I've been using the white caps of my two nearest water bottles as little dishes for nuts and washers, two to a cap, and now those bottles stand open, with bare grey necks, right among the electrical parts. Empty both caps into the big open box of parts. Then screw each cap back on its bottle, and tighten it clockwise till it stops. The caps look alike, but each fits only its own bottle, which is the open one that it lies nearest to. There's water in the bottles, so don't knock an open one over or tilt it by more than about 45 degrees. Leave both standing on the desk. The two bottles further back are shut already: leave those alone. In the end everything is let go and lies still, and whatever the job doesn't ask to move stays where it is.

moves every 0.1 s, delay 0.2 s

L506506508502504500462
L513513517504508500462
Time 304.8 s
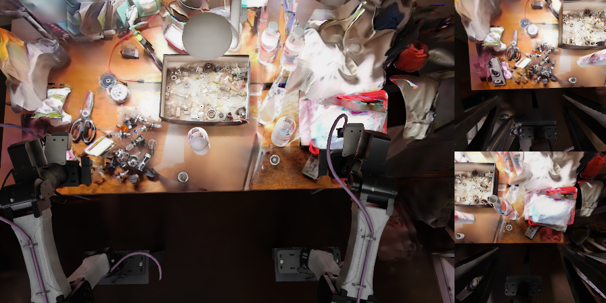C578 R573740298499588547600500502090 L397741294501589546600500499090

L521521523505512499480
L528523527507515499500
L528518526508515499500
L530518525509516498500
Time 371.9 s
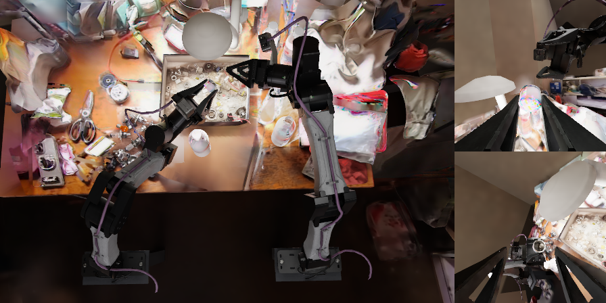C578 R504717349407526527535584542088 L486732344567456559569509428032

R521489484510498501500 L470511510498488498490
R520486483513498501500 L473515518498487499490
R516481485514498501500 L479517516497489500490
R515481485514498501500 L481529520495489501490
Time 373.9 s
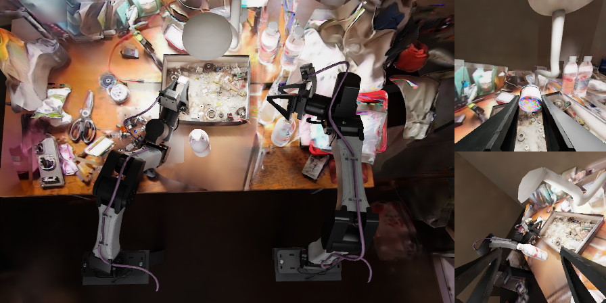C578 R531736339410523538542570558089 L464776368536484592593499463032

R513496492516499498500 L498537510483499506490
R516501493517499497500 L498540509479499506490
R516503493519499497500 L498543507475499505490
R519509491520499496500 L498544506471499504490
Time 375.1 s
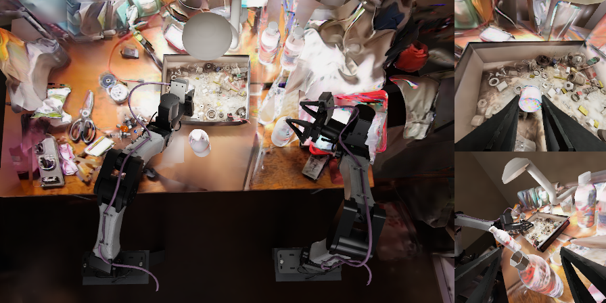C578 R549762335416519551554544572089 L465807372531550581595485473032

R514506479523500491500 L491491486473487493490
R512507476523500491500 L491490485474485492490
R511504477522500491500 L490492484476485492490
R507496483519499492500 L490498484480487494490
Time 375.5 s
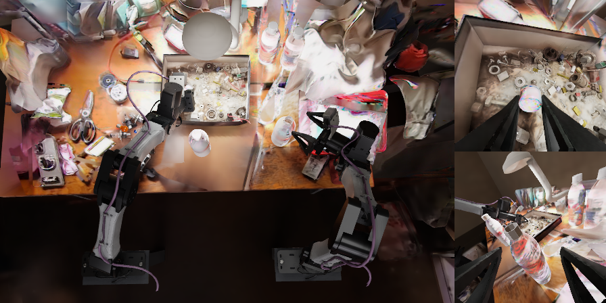C578 R555771328419517556558531575089 L465807372526567570596475489032

R505493486518499493500 L490502484481488495490
R504493486516499494500 L491505485483488496490
R504496484514499495500 L492505487484488496490
R503494487511499495500 L492510488486490497490
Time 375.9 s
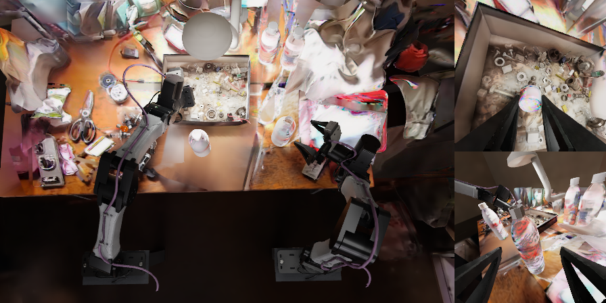C578 R558775323421515560562518577089 L464803370523576561595468505032

R502492490510499496500 L492514488486492498490
R501492491509499496500 L492514489488493498490
R501494490508499497500 L493512491489493498490
R502494490507499497500 L493509492490494498490
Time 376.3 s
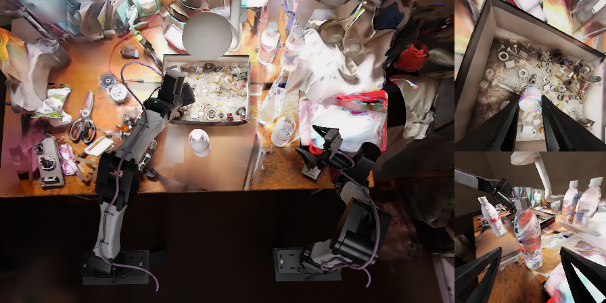C578 R559778320423514562563510577089 L464802369520580556593466516032

R502494490507499498500 L494507493491494498490
R501493490507499498500 L494507493491495498490
R500492492506498498500 L494508493492496499490
R499490495505498499500 L494509493493497499490
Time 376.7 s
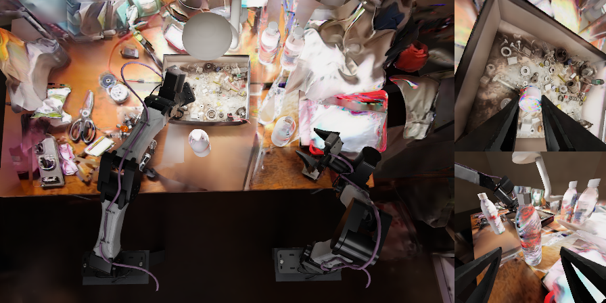C578 R560779318424514563565507576089 L464803369519583553591465522032

R499489496505498499500 L494509493494498500490
R499489497504498500500 L494509493495498500490
R499490496503498500500 L494508494496499499490
R499491496503498500500 L495506495497499499490
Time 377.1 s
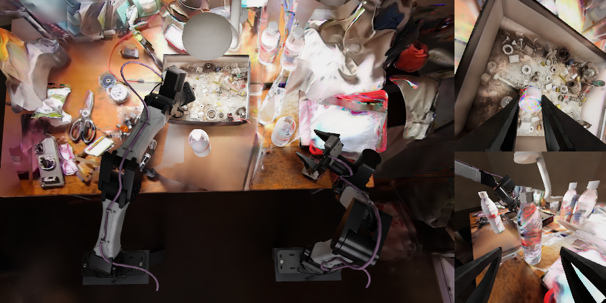C578 R560779317424513564565504576089 L463803368518584551590465525032

R499492497 L496505496
R499495497 L498505495
R499499498 L501504495
L501503497
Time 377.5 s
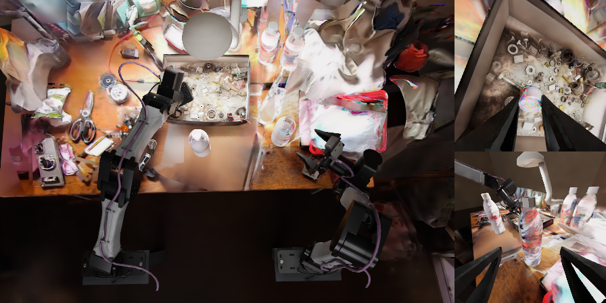C578 R560777317423511563564502577089 L462804368518585550590466527032

L502499499
L502497500
L502497500
L501498500
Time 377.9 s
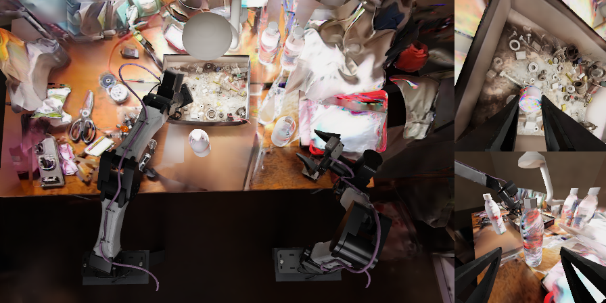C578 R560777316423511562563502578089 L461805367518586548590466528032

L501497501
L501497501
L501496502
L501496502
L500496502
L500496502
L500496502
L501496502
L501496502
L501496502
L500496502
R498503505502501499500 L500497502
R496505508504501498500 L501497502
R491514513504502498500 L501496502
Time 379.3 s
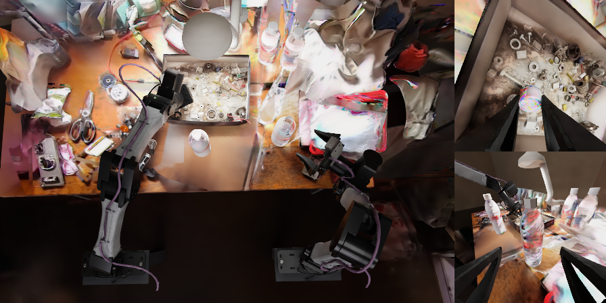C578 R560777316423511563563502578089 L461806367517586548590466528032

R486523517503502499500 L501497502
R482530519 L500497502
R482532521 L501497502
R482527522501503500500 L501497501
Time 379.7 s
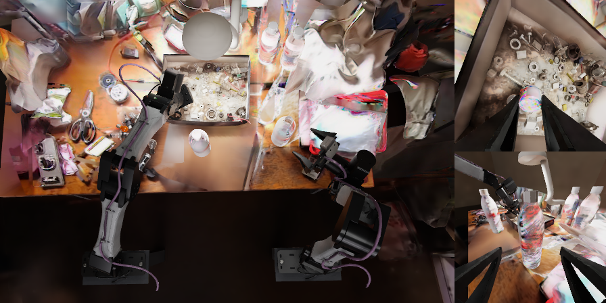C578 R557782319423511563563499577089 L461806367517586548590466528032

R483522521501503500500 L501497501
R488511519502503500500
R490505520502503499500
R490504518
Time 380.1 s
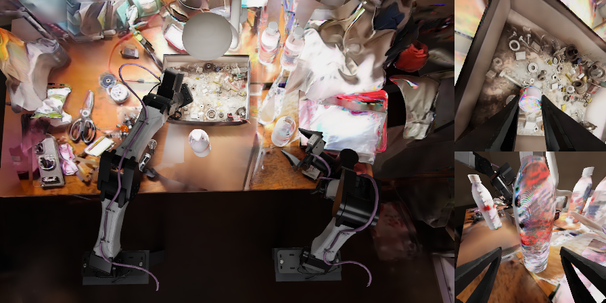C578 R550793323423512562563502578089 L461805367518586548590466528032

R489505517500502500500
R490508513
R492508512
R493506511500501501500
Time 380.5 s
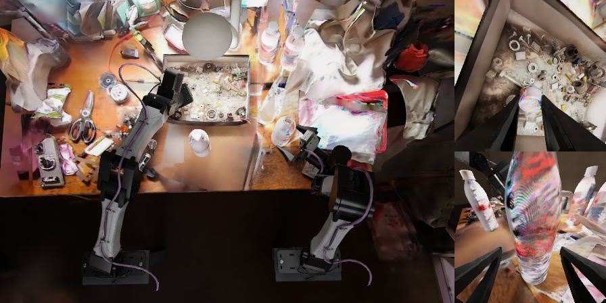C578 R546794327423512563563501577089 L461805367518586548590466528032

R492504511
R492504510
R491504510500500500500
R493504509
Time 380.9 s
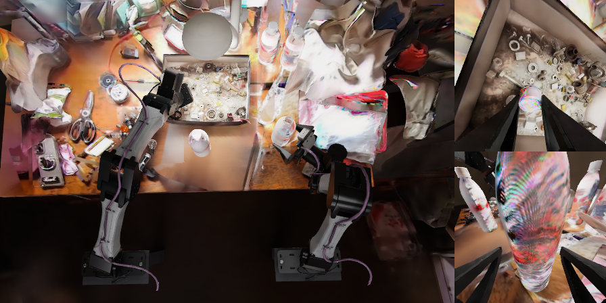C578 R544795328423512563564502577089 L461805367518586548590466528032

R496504508
R498505505
R498506504
R498506504
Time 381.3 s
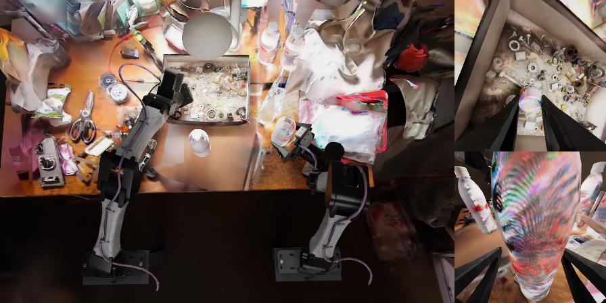C578 R543795330423511563563500578089 L461805367518586548590466528032

R498505504
R499502503
hold
hold
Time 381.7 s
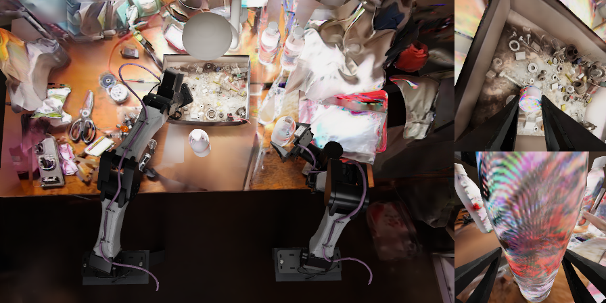C578 R542796331423512563564502577089 L461805367518586548590466528032

hold
hold
R500500500500500500460
R500500500500500500460
R500499500500500500460
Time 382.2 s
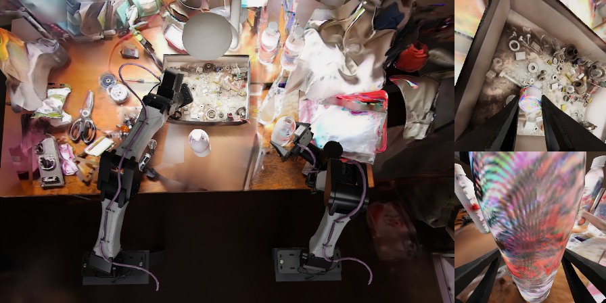C578 R542796331423512563564502577080 L461805367518586548590466528032

R500500499500499500460
R500500499500499500460
R500500499500499500460
R500496498498499501490 L498492497499500501490
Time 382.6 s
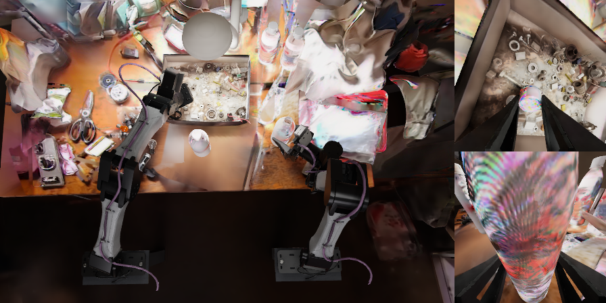C578 R542796331424512563564502577063 L461805367518586548590466528032

R501492496496499501490 L497484494497500501490
R502478495496499501490 L497466491
R503465495496499501490 L496452489
R503449495501499500490 L497445489499500501490
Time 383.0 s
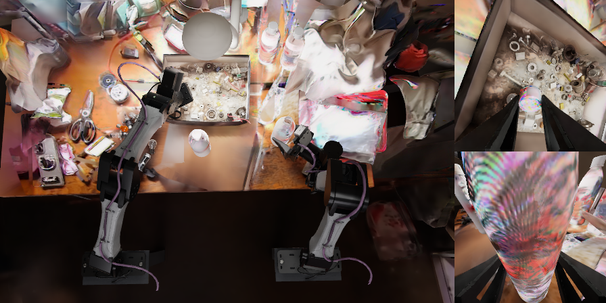C578 R542796331424513563564504577063 L461802367517586548590466528032

R504438496507499499490 L496446489499500500490
R504453496507499499490 L496470490
R503472496505499500490 L496495489495500502490
R502488497 L497515489493500503490
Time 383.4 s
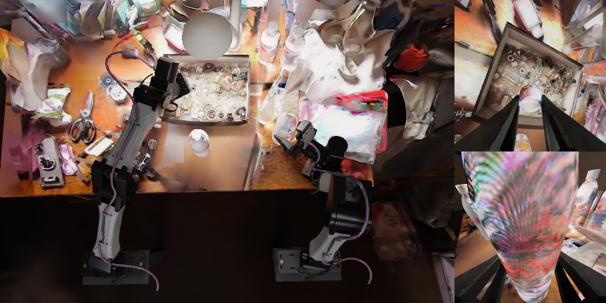C578 R542784330424514563564505577063 L461781367519583552589463526032

R502491497 L497520491493500503490
R502489498504499499490 L497518494495500502490
R502488498504499499490 L498517495496500502490
R502488498504499499490 L499516496496500501490
